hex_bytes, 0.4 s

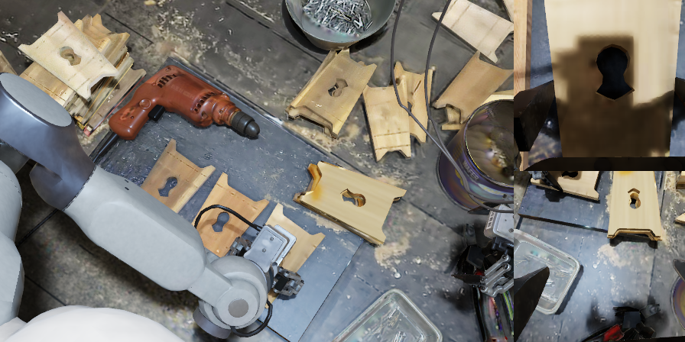R 305 944 187, -51 84 18, 33 0 94, 100. L 30 1144 198, 21 93 31, 82 0 -57, 92. Camera 1186, 0 95 30, 100 0 0

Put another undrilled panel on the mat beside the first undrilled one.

8008008008008008000007BA7FD8808067FB7E244F
